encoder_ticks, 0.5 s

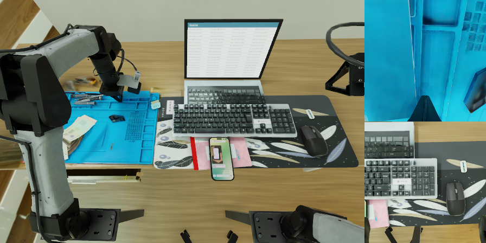R joints -12 77 98 -84 -5 -11, 273 -343 304, 44 -1 -90, 0 -100 1, 98. L joints -5 137 116 -78 1 82, 421 258 32, -17 -1 -99, -98 -6 17, 0. Camera 55 0 564, 45 2 -89, 1 -100 -1
1909,2927,3158,1087,1992,1920,98,1992,3604,3366,1155,2064,2977,0

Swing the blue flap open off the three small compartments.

1909,2927,3158,1087,1992,1920,98,1993,3599,3406,1137,2063,2972,0
